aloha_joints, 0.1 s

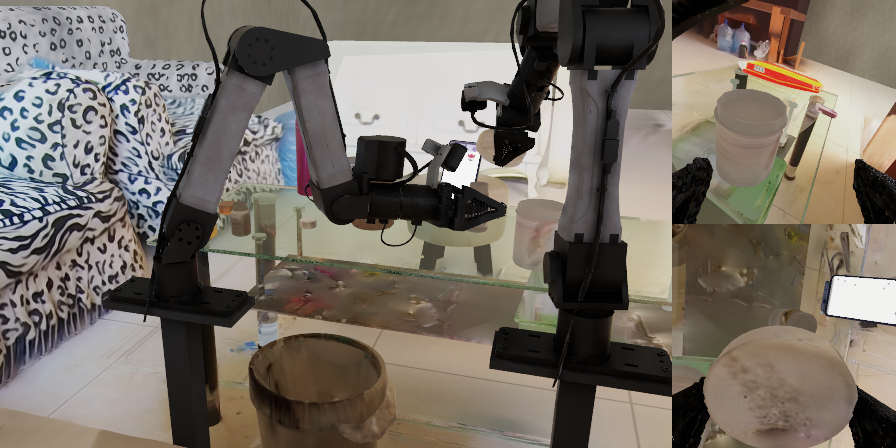R joints 14 96 86 -53 -13 -82, 387 -146 183, 38 31 -87, 90 7 42, 85. L joints -56 115 38 71 13 -10, 242 -140 112, 37 -93 -8, -90 -38 21, 93. Camera -756 -209 412, 90 29 -32, 31 -95 0
[-0.970, 2.001, 0.667, 1.247, 0.219, -0.178, 0.99, 0.244, 1.669, 1.505, -0.929, -0.219, -1.425, 0.91]

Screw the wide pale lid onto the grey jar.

[-1.011, 2.188, 0.809, 1.333, -0.013, 0.014, 1.00, 0.208, 1.623, 1.433, -1.200, -0.025, -1.659, 0.48]
